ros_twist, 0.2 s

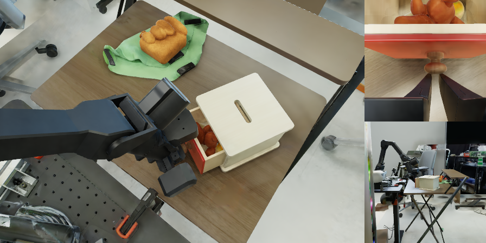R 391 -97 53, 39 -18 -90, -42 -91 0, 9. Camera 243 -241 610, 34 29 -90, 65 -76 0

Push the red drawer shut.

twist: {linear: {x: 0.109, y: -0.048, z: 0.000}, angular: {x: 0.00, y: 0.00, z: 0.00}}
gripper: {position: 0.010}
